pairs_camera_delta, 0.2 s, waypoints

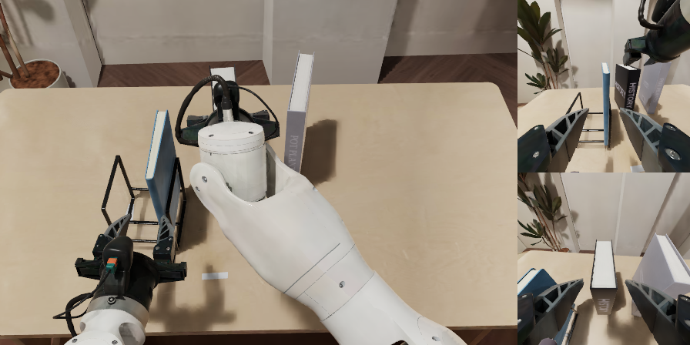R -52 -90 822, -9 -34 94, 99 -8 7, 70. L -170 77 750, 5 -63 77, 100 4 -3, 45. Camera 831, 0 -61 -79

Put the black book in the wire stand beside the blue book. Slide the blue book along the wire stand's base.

R: position x=-1 y=-4 z=+1 rotation rx=+0.2 ry=+0.1 rz=+0.0 grip=-1 | L: position x=+5 y=+0 z=+0 grip=+1
